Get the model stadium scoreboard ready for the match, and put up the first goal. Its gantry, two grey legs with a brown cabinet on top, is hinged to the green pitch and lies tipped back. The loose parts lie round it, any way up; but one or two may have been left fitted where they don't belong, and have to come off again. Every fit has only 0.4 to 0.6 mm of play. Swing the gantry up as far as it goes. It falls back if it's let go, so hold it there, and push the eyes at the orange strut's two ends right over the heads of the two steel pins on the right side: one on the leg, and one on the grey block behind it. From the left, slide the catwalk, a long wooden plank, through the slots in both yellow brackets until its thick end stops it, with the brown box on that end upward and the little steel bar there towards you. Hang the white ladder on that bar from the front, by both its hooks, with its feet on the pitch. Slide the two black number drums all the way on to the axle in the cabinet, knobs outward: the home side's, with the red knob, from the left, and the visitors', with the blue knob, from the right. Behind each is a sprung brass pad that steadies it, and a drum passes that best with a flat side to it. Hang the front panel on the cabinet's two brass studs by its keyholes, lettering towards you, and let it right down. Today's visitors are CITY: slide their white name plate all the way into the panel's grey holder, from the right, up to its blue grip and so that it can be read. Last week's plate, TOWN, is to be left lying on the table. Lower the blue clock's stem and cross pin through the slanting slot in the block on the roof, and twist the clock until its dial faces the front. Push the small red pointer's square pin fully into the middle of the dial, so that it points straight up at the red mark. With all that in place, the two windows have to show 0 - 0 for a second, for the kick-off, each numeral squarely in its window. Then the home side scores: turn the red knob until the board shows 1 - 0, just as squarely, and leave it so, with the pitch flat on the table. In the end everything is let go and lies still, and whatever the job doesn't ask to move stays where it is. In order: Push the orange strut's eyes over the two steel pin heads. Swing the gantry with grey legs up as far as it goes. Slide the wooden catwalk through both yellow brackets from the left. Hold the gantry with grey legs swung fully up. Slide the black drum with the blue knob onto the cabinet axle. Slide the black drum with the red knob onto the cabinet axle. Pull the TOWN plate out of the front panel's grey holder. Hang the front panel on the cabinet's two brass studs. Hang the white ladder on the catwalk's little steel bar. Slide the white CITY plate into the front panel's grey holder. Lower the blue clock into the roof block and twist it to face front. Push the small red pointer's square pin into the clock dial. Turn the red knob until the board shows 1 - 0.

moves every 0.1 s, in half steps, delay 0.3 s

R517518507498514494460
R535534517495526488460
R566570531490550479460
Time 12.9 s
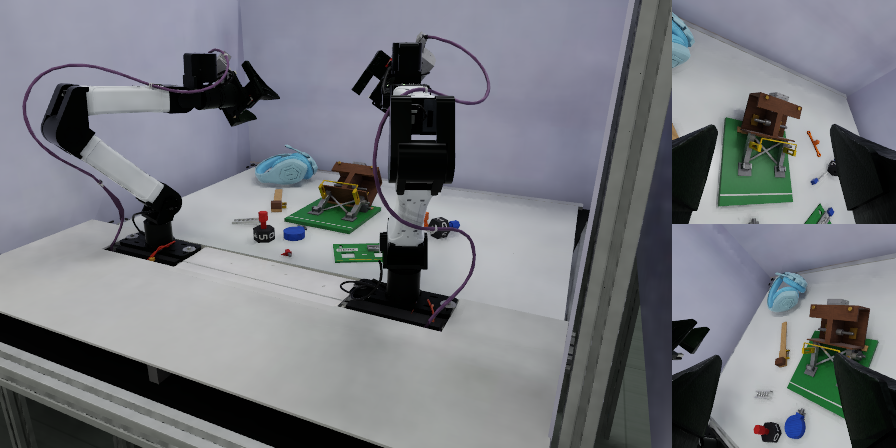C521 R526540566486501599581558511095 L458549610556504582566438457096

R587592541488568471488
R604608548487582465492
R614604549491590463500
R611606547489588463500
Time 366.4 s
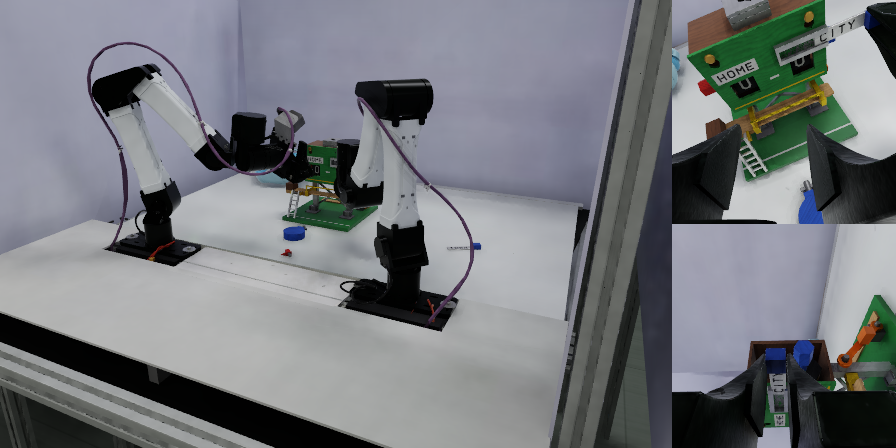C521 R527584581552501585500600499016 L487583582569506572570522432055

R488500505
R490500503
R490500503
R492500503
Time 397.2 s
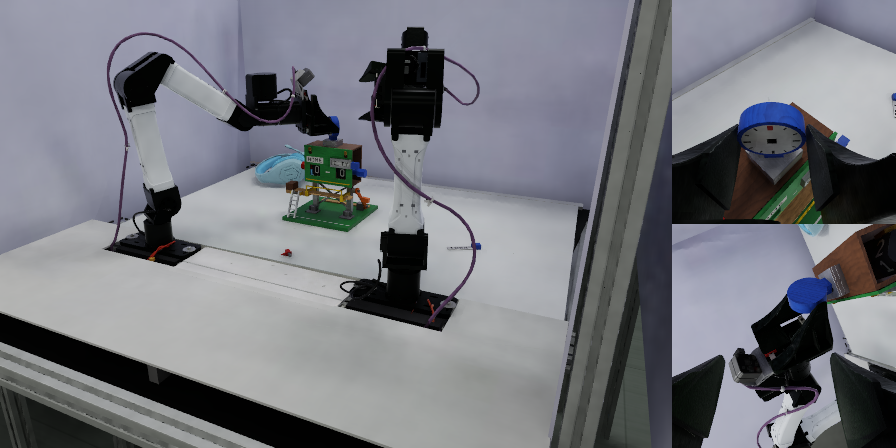C521 R522542586465540585496590456090 L504562605594498535535500406054

L491502513500472502490
L491502513500472504490
L491502513500472504490
L489502513500472504490
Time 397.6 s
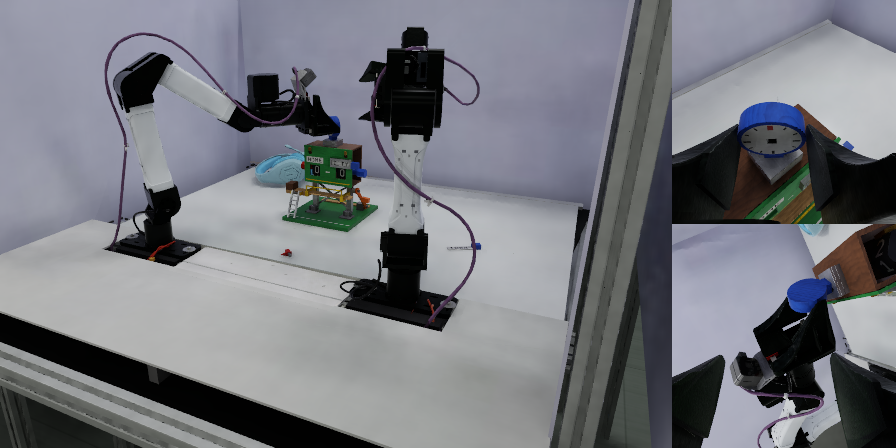C521 R522542586465540585496590456090 L504562605590498544544500410054

L489502513500472504490
L489502511500472504490
L491502511500472504490
L491502513500472504490
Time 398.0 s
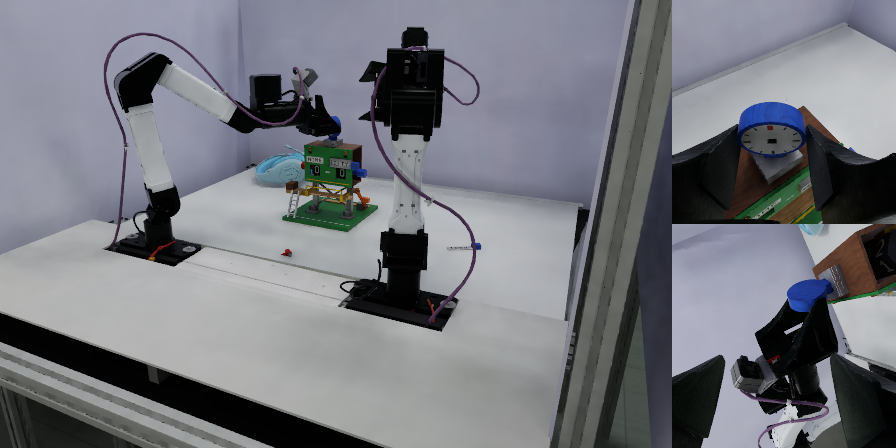C521 R522542586465540585496590456090 L504562606585498552552499415054

L491502513500472504490
L491502513500472504490
L491502515500470504490
L491502515500470504490
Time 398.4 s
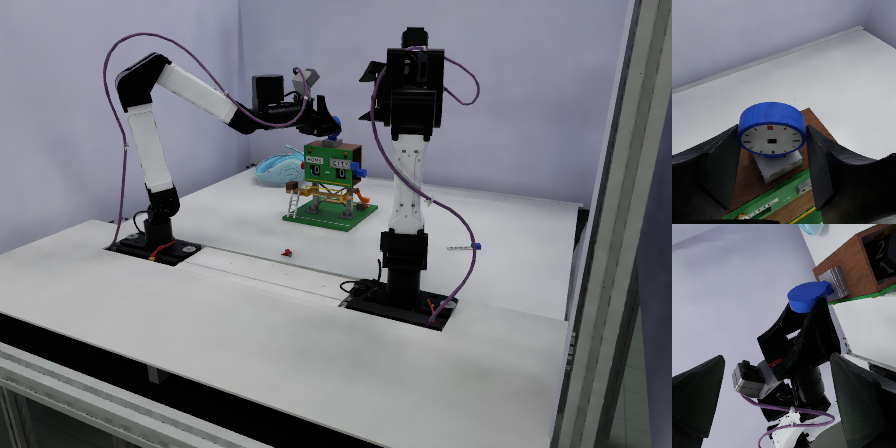C521 R522542586465540585496590456090 L504562605580497560560499420054

L491502515498470506490
L491504513498470506490
L491502513498470506490
L491502511498472506490
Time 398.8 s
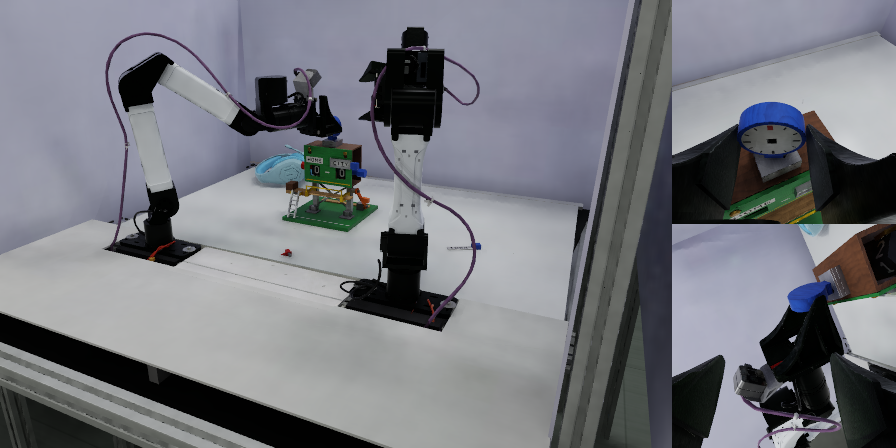C521 R522542586465540585496590456090 L504562606574497567567499426054

L491502511498472506490
L491502509500472506490
L489502509500472506490
L489502509500472506490
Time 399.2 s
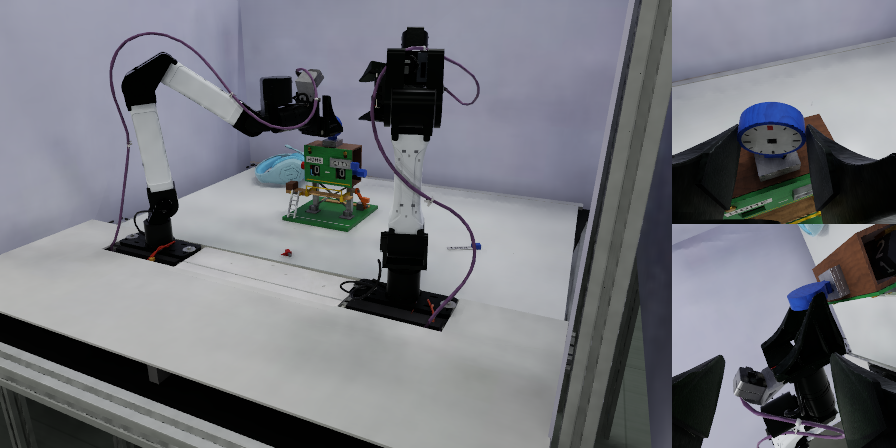C521 R522542586465540585496590456090 L504562606567497574574499433054

L489502509500472506490
L491502507498472506490
L491502507498472506490
L494502506499474508490
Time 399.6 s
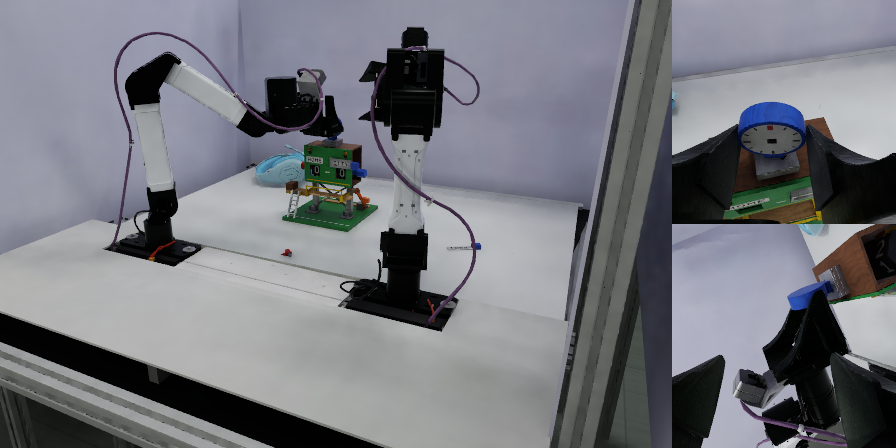C521 R522542586465540585496590456090 L504562606560497580580498440054

L494502504499476508490
L496502502500480506490
L498502502500484506490
L500502500500488506490
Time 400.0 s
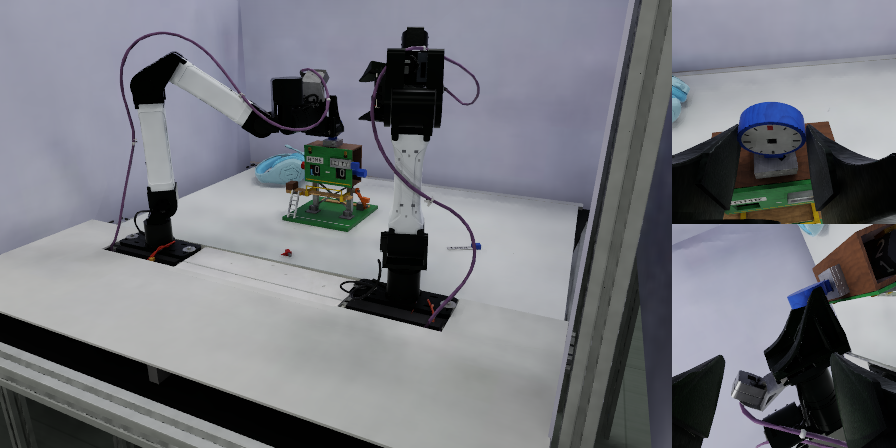C521 R522542586465540585496590456090 L504562607552497585585498448054

L502502500500492506490
L502502498499494508490
L502502498499494508490
L502502500499496508490
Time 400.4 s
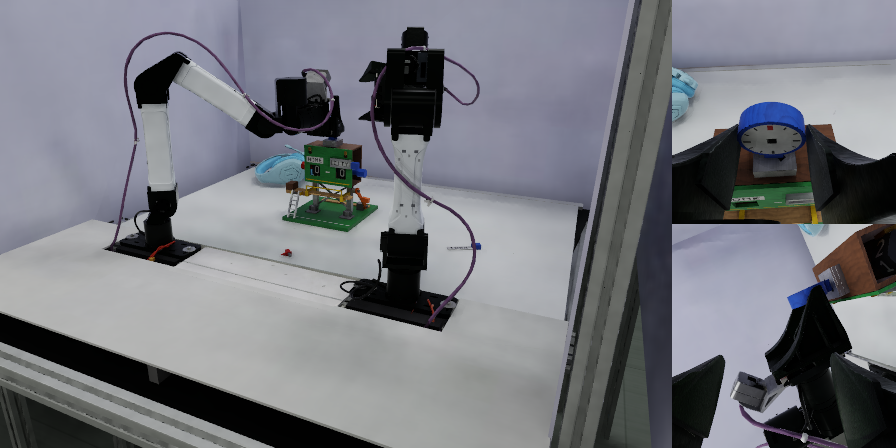C521 R522542586465540585496590456090 L504562607547497588588498453054

L502502500500496506490
L502502498500496506490
L502502498500498506490
hold
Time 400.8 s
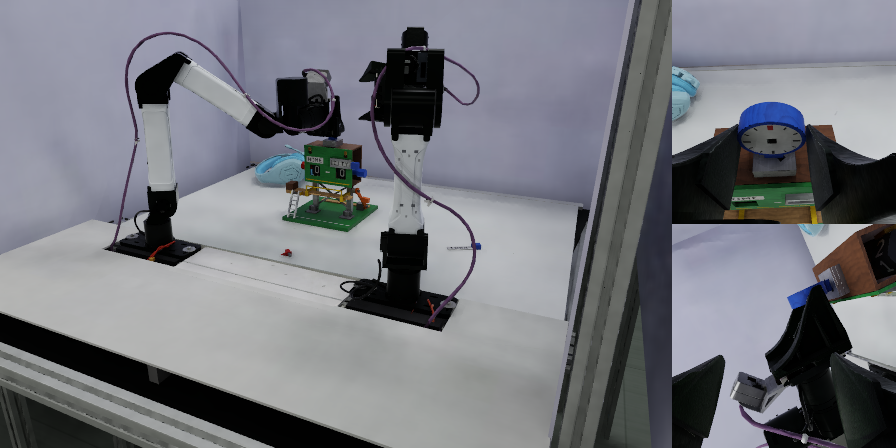C521 R522542586465540585496590456090 L504562607546497589589498454054

hold
hold
hold
hold
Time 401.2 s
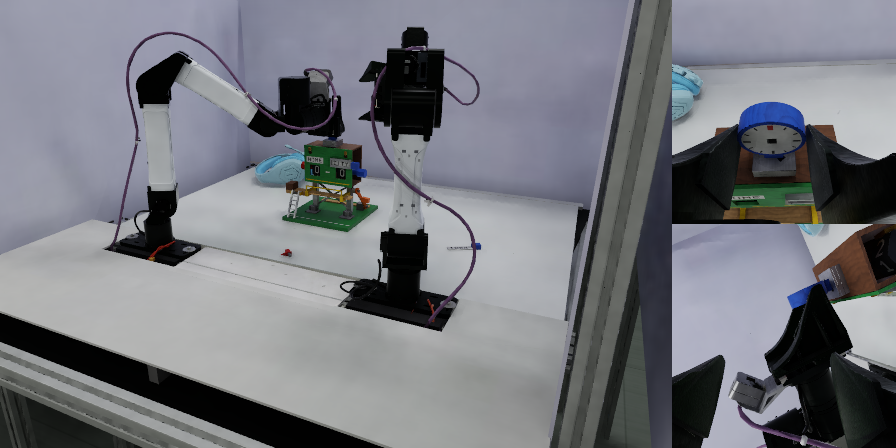C521 R522542586465540585496590456090 L504562607545498590590500455054

L500502500500500502529
L500502500500500502529
L500500500500500500526
L502492500
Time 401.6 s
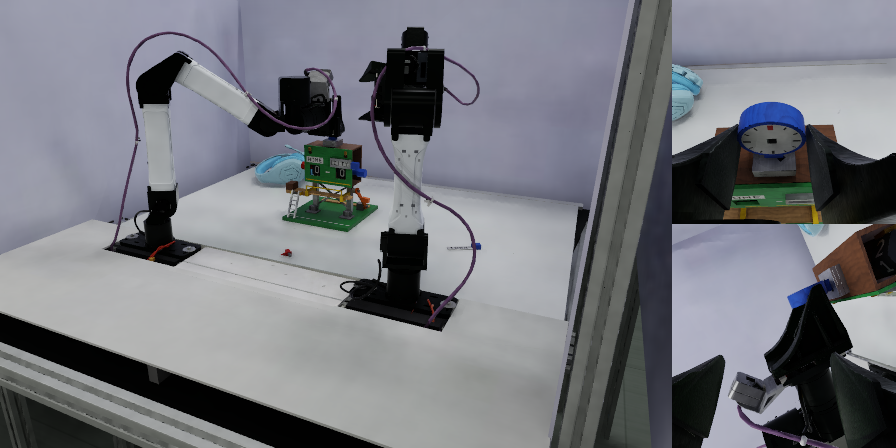C521 R522542586465540585496590456090 L504562607545499590590500455054

L502486500501500492500
L502486500501500492500
L502486500501500492500
L495486492501500492500
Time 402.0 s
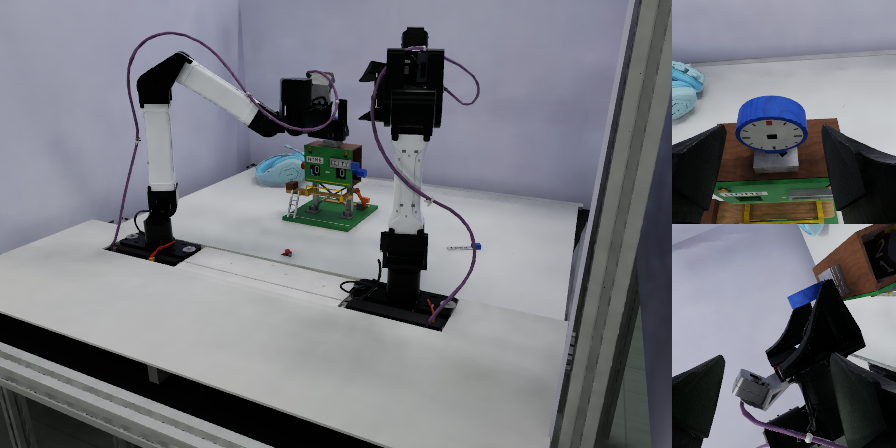C521 R522542586465540585496590456090 L504564607545501590589504455081

L489488481500498494500
L480496474498496496500
L470502470498494498500
L453534456486492505500
L438566445477490512500
L438572441465488511500
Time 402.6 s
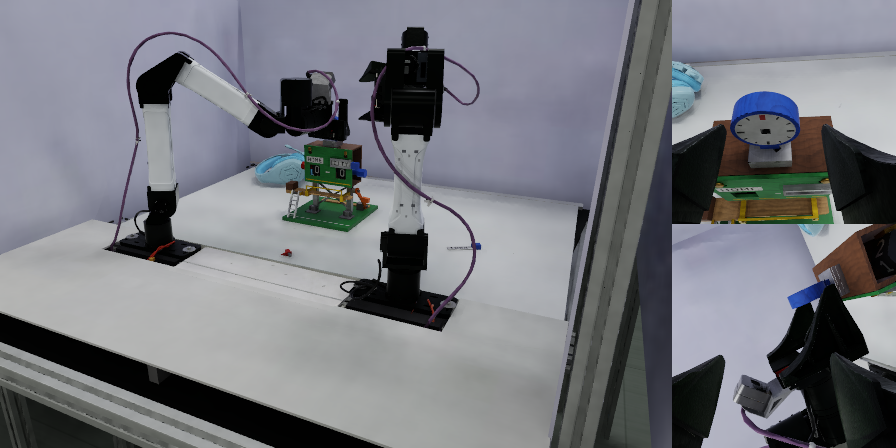C521 R522542586465540585496590456090 L504563604545500590589503455081

L440572447459484511500
L441564455455480508500
L445550460454478504500
L443544455450478502463
